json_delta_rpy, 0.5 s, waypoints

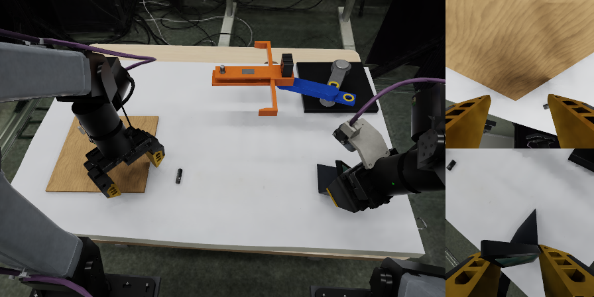R 195 -187 72, 34 38 -86, 63 -77 -10, 48. L 220 203 27, -10 -15 -98, 73 -68 3, 80. Camera -85 -3 556, 58 6 -81, 6 -100 -3

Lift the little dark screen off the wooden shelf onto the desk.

{"right": {"position": {"x": -1.5, "y": 0.8, "z": -6.0}, "rotation": {"roll": 0.3, "pitch": 2.4, "yaw": 0.5}, "grip": 0.37}, "left": {"position": {"x": -3.8, "y": 3.9, "z": -11.9}, "rotation": {"roll": -0.3, "pitch": 2.9, "yaw": 0.0}, "grip": 0.87}}
